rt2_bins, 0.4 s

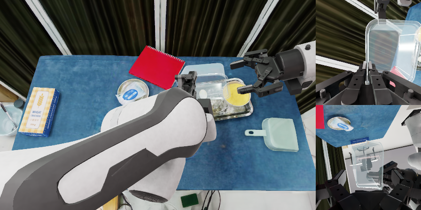R 499 -153 342, -17 92 -35, -97 -10 21, 85. L 476 -28 360, 92 -24 -30, -37 -35 -86, 3. Camera 181 35 842, 39 4 -92, 10 -100 0

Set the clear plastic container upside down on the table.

0 128 129 128 128 128 128 1 128 128 127 129 128 128 255
